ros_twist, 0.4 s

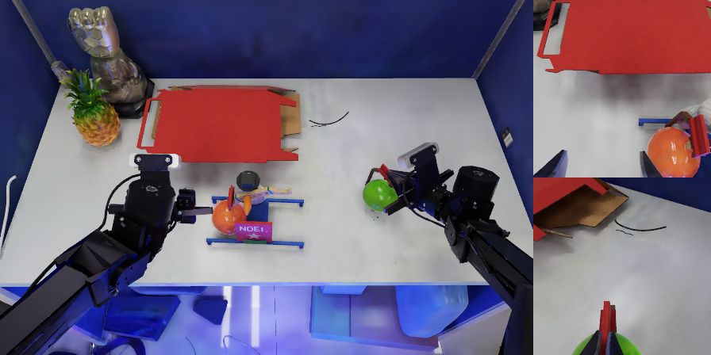R 428 -300 131, 80 42 -43, 46 -89 0, 4. L 372 142 211, 80 -9 -59, -11 -99 1, 43. Camera 4 -4 846, 52 -4 -85, -7 -100 0

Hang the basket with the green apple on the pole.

right_twist: {linear: {x: -0.005, y: 0.007, z: 0.100}, angular: {x: 0.00, y: 0.00, z: -0.03}}
right_gripper: {position: 0.000}
left_twist: {linear: {x: 0.000, y: 0.000, z: 0.000}, angular: {x: 0.00, y: 0.00, z: 0.00}}
left_gripper: {position: 0.044}
